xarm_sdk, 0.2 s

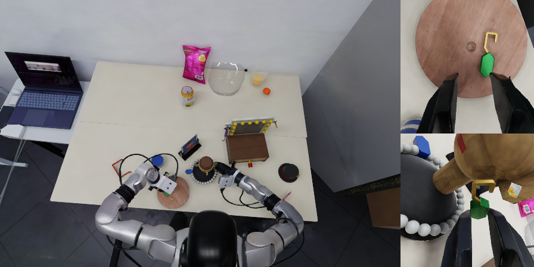R 314 -26 74, 51 80 -31, 63 -11 77, 15. L 205 190 64, -16 -31 -94, -90 43 1, 30. Camera 56 42 1001, 40 2 -92, 7 -100 1
right.set_servo_cartesian([313.7, -25.7, 73.6, 112.0, -34.3, 134.6])
right.set_gripper_position(157)
left.set_servo_cartesian([204.8, 189.8, 64.1, 179.4, -20.6, -115.1])
left.set_gripper_position(309)

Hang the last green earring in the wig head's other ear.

right.set_servo_cartesian([313.6, -25.8, 73.4, 112.0, -34.3, 134.6])
right.set_gripper_position(0)
left.set_servo_cartesian([198.6, 195.4, 65.5, 179.3, -18.2, -118.0])
left.set_gripper_position(331)
